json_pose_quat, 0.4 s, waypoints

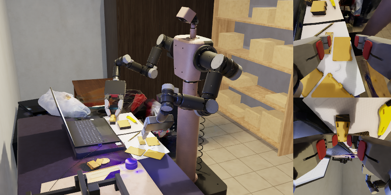R 529 -95 46, 27 65 -70, -92 40 1, 32. L 376 253 38, -9 -70 -71, -99 15 -2, 84. Camera 956 1736 859, -32 -88 -34, -94 34 0
{"right": {"position": [0.529, -0.095, 0.046], "rotation": [0.318, -0.503, 0.774, 0.216], "gripper": 0.032}, "left": {"position": [0.376, 0.253, 0.038], "rotation": [0.283, 0.601, -0.703, 0.254], "gripper": 0.084}}

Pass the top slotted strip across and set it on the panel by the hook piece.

{"right": {"position": [0.528, -0.095, 0.047], "rotation": [0.317, -0.504, 0.774, 0.216], "gripper": 0.045}, "left": {"position": [0.394, 0.215, 0.072], "rotation": [0.287, 0.608, -0.689, 0.271], "gripper": 0.064}}
